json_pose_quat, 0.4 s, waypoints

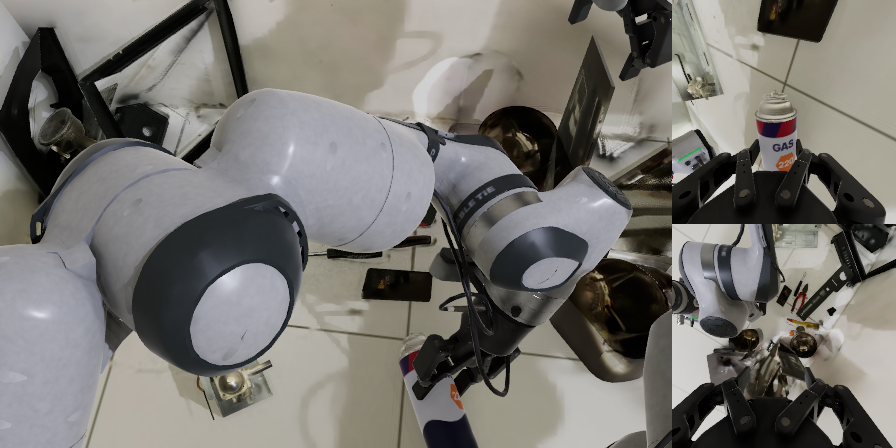R 421 -376 391, 0 1 -100, 98 21 0, 89. L 200 -168 42, -23 50 -83, 1 -86 -51, 62. Camera -79 32 976, 51 -12 -85, -22 -97 0
{"right": {"position": [0.421, -0.376, 0.391], "rotation": [0.001, -0.627, -0.779, -0.003], "gripper": 0.089}, "left": {"position": [0.200, -0.168, 0.042], "rotation": [0.265, -0.957, -0.035, 0.113], "gripper": 0.062}}

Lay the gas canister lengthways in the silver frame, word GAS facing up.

{"left": {"position": [0.197, -0.173, 0.037], "rotation": [0.271, -0.953, -0.048, 0.125], "gripper": 0.020}}
